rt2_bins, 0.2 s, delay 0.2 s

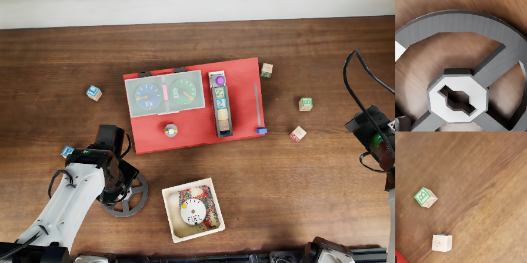R 270 -359 230, 56 -22 -80, -69 -66 -30, 88. L 208 219 47, 0 -1 -100, 81 -59 0, 72. Camera 34 36 895, 36 -2 -93, -4 -100 1

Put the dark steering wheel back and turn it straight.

0 128 128 128 128 128 128 28 128 128 124 127 127 127 67
